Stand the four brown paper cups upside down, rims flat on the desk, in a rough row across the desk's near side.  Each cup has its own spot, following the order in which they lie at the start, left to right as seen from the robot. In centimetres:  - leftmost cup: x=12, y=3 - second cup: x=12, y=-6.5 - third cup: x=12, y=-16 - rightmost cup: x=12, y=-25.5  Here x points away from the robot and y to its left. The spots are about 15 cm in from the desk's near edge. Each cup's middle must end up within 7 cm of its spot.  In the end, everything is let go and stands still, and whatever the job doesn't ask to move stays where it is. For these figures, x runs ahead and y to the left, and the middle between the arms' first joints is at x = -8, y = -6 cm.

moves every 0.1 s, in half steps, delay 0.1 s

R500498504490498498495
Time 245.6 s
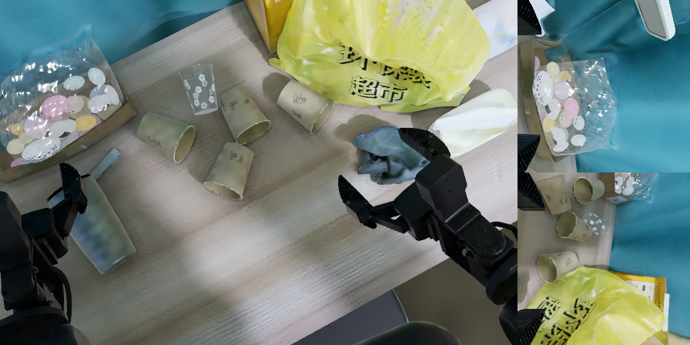C580 R538727301451557565579498561105e618658197 L413729293471558576594503534105e467690171

R503496508478498496495
R497486523474498494490e507548563
R493484529471498491490e489576588
R481488536472502489490
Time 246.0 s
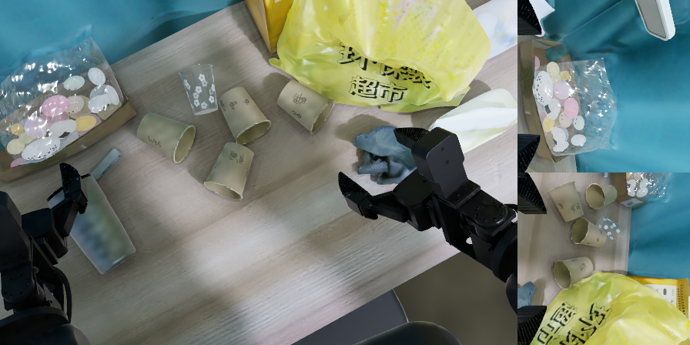C580 R539729301453574549578508562096e614667206 L413729293471558576594503534105e467690171

R469490539474508490490
R452498533475510492490e396598625
R445502530475514492490e438560643
R451522521471520486490e446542636
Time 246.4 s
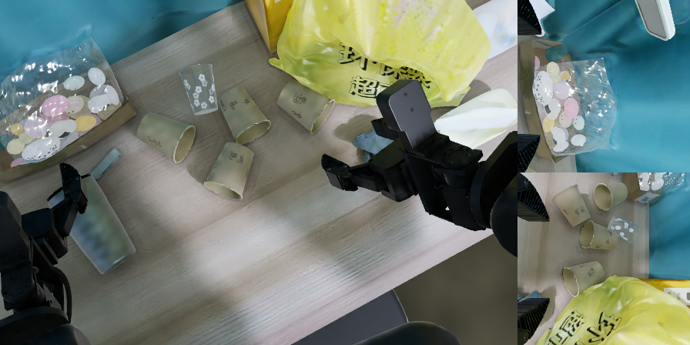C580 R531730304461584538582514555084e600684224 L413729293471558576594503534105e467690171

R441528518464524483491e440534633
R426534512462530483494e435526620
R420542507460534482500e430522606
R439538497467524485500e452512582
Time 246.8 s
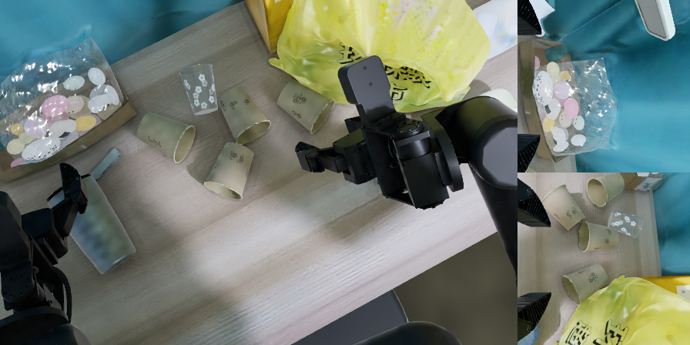C580 R521734307472591529591516538076e593688239 L413729293471558576594503534105e467690171

R442538490475518488500e464506557
R441538496482522491500
R448528494489516496500
R453528494489518496500
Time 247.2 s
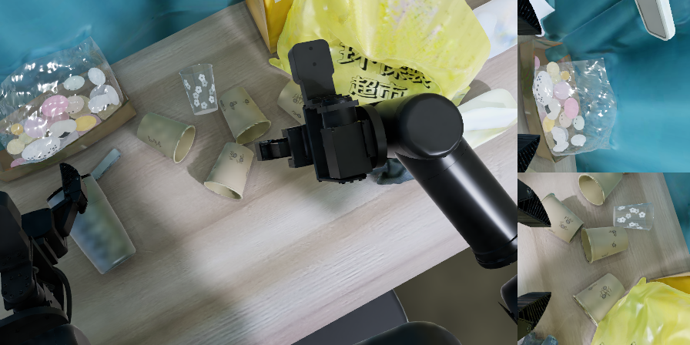C580 R509742306482597518597515519076e587689253 L413729293471558576594503534105e467690171

R447536494485528494500e492490557
R465524495491516494500e502488550
R470520494493516497500
R465524497490526498500
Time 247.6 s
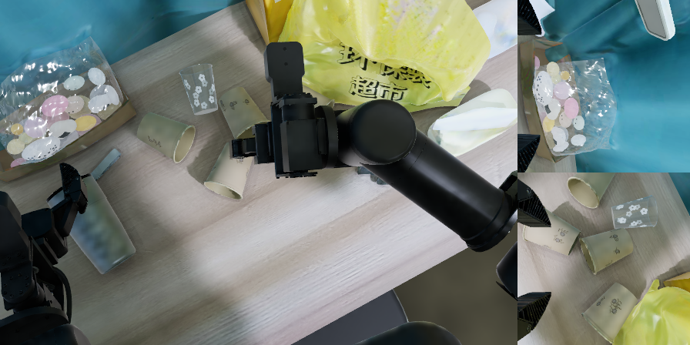C580 R502747305487598514599513504076e584688258 L413729293471558576594503534105e467690171

R469520492492518499500
R476516495494516500500
R477518497494522500500e483498510
R478516496494520500500e487496516
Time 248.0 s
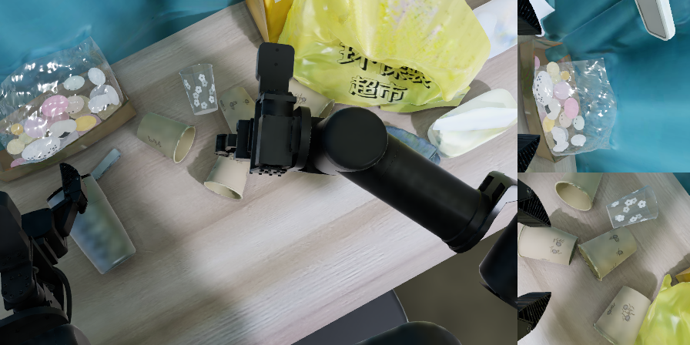C580 R496751304489599510598512487076e580689259 L413729293471558576594503534105e467690171

R488510497496510499500
R490508498496512500500
R488510497495516502500e497496512
R488510497496518500500e500494517
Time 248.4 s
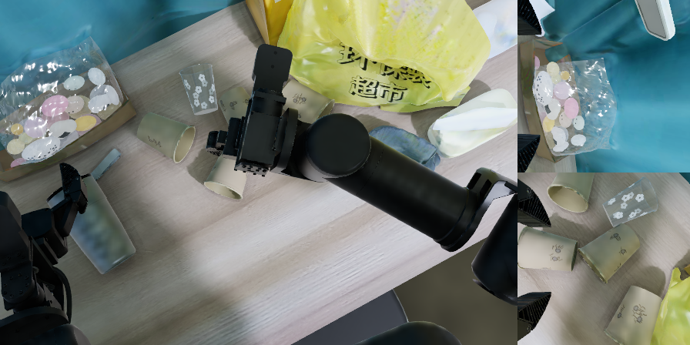C580 R494752304489599507596513476076e577688261 L413729293471558576594503534105e467690171

R493510501498516499500
R490510498497516503500
R490514498495520502500
R496510499496512500500e500496511
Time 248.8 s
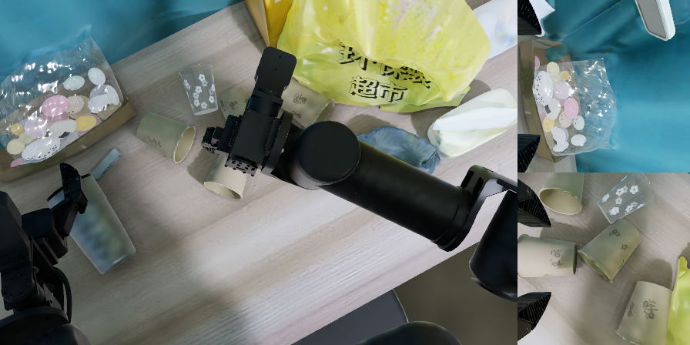C580 R492755304489599507592512463076e577688262 L413729293471558576594503534105e467690171

R499504497e508494518
R502500505
hold
hold
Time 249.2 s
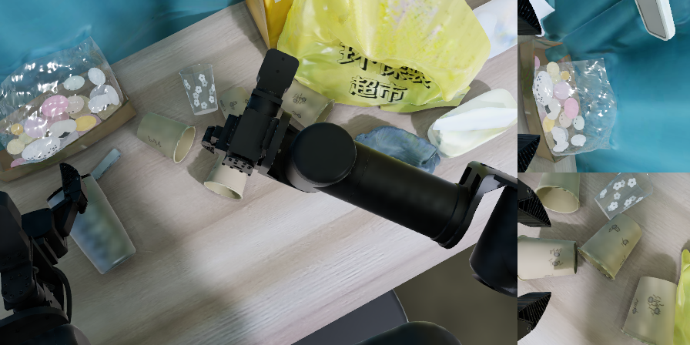C580 R492756304489599506592512462076e576688263 L413729293471558576594503534105e467690171

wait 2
R495520502
R491540507
R492556503
R494564504e489492522
R497562501e490492524
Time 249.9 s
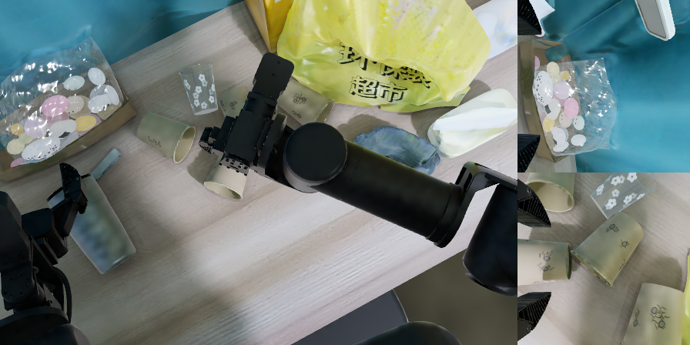C580 R489765304488599505591513462076e574687264 L413729293471558576594503534105e467690171

R501554507
R499540504501498498495
R496530499500498500495
R498516499500500500490
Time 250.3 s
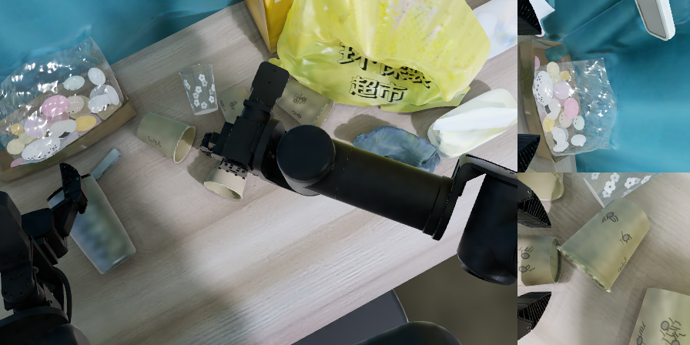C580 R489774306489599506592513462072e572686267 L413729293471558576594503534105e467690171

R500506500501500498490e499496508
R498500499500500500490e501496509
R501500503500500500490
R502500501500500500490
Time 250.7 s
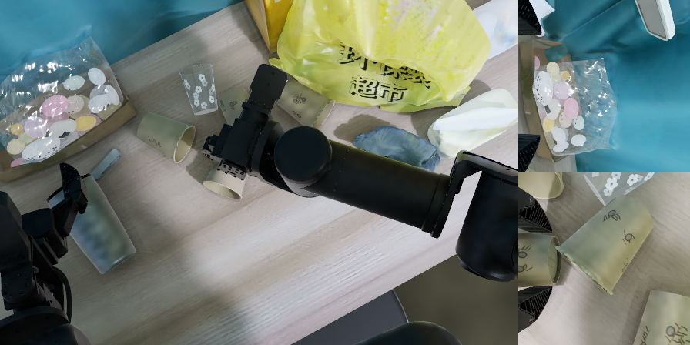C580 R489775305489599506592512462061e571686268 L413729293471558576594503534105e467690171

R500500500500500500490
R500500500500500500495
R500500500500500500495
R500478500500500500495
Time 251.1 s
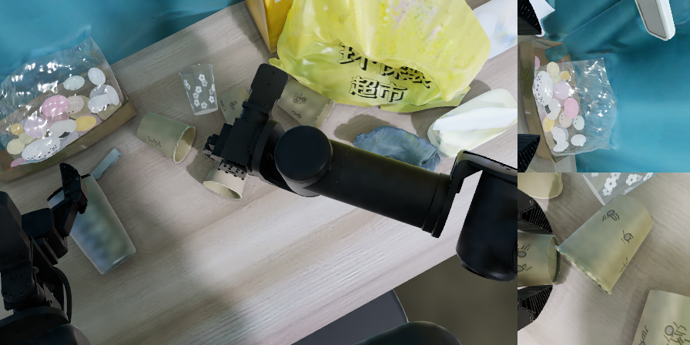C580 R489774305489599506592512462060e572686268 L413729293471558576594503534105e467690171

R500456500500500500505
R499430502
R500414500
R497444503e515492517
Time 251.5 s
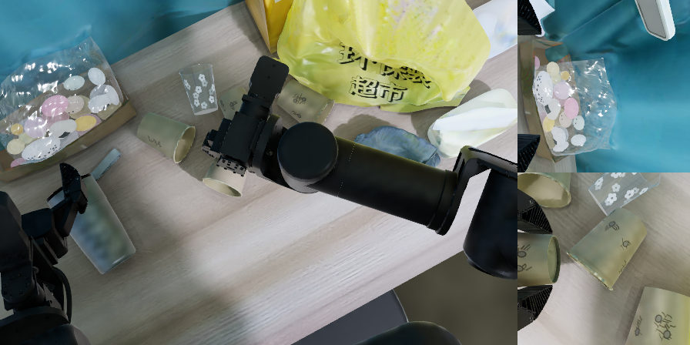C580 R489761305489599505592512462060e574686269 L413729293471558576594503534105e467690171

R497484501e507494514
R504502501
hold
hold
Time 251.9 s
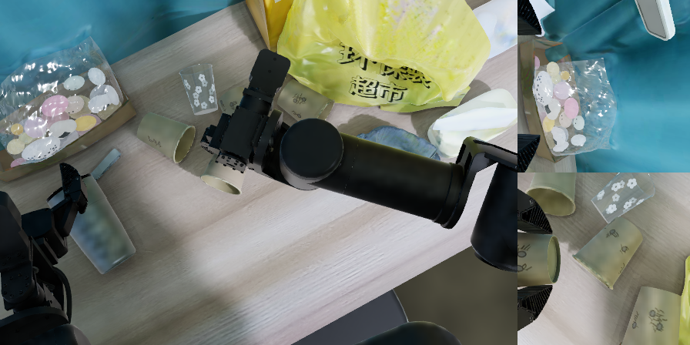C580 R489760306489599506592512462060e576685270 L413729293471558576594503534105e467690171

hold
R500488500511494500500
R499476497519488501500
R498468482523482501500
R501466477528480500500 Le467494485
R501472464530480501500 Le460492482
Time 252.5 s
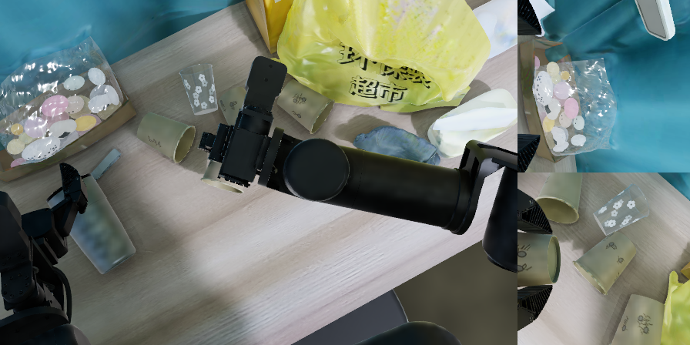C580 R489753304486596525596519478060e581685269 L413729293471558576594502534105e465690171

R502478458530480501500e532500489
R500484451529480503500e529500486
R500486452530478501500
R502494447528478500500 Le476494490
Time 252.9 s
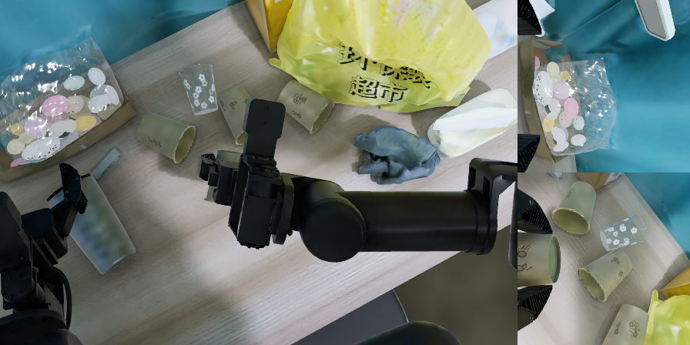C580 R489748296480587545597524497060e587685265 L414729293471558576594502534105e461689169

R501496449528480500500 Le470492488
R504504448528480500500
R501506449528480500500e520508454
R506512448528480500500e520508450
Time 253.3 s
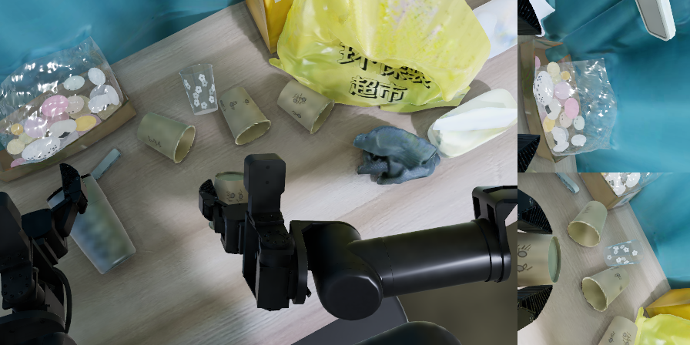C580 R488747288471575560596524517060e590687259 L414730293471558576594503534105e458688167

R504514446528480500500
R506520448529480498500 Le481494494
R504522452528480500500 Le477494493
R503526454528480500500
